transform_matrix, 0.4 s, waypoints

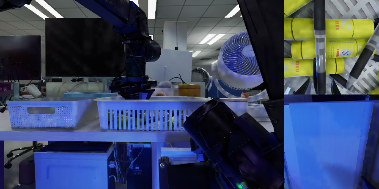R 287 -132 -89, 82 1 -58, 58 -1 82, 88. L 427 6 46, 16 -1 -99, 69 -71 13, 24. Camera -31 -9 103, 100 1 -2, 1 -100 0
right matrix: -0.005 0.579 0.816 0.287 1.000 -0.012 0.015 -0.132 0.018 0.816 -0.578 -0.089; gripper: 0.088
left matrix: 0.705 0.690 0.165 0.427 0.701 -0.713 -0.014 0.006 0.108 0.126 -0.986 0.046; gripper: 0.024

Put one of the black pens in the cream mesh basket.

right matrix: -0.028 0.707 0.707 0.231 1.000 0.013 0.026 -0.131 0.009 0.707 -0.707 -0.095
left matrix: 0.711 0.685 0.156 0.427 0.696 -0.717 -0.025 0.004 0.095 0.126 -0.987 0.043
